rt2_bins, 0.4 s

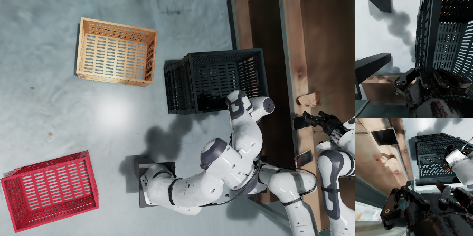R 350 -355 922, 48 0 -88, -2 100 -1, 88. L 377 -121 572, -2 2 -100, 99 15 -1, 15. Camera 366 614 1901, -3 -30 -95, -1 -95 30

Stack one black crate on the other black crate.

0 128 128 128 128 128 128 0 127 126 119 128 128 124 255
